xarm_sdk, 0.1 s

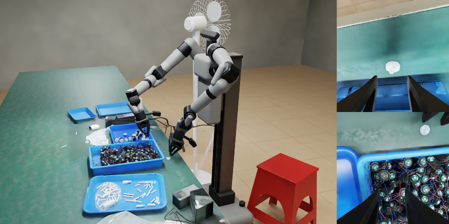R 427 130 114, -26 21 -94, 17 97 16, 31. L 329 245 40, 36 -10 -93, 26 97 -1, 37. Camera 890 1690 836, -33 -88 -34, -94 35 0
right.set_servo_cartesian([427.3, 130.5, 113.8, 170.2, -16.8, 172.7])
right.set_gripper_position(294)
left.set_servo_cartesian([329.0, 244.8, 39.7, -179.7, 21.8, 165.1])
left.set_gripper_position(351)

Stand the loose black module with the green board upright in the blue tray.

right.set_servo_cartesian([422.4, 133.2, 106.3, 176.1, -12.7, 174.7])
right.set_gripper_position(286)
left.set_servo_cartesian([328.8, 244.8, 39.7, -179.7, 21.7, 165.1])
left.set_gripper_position(352)
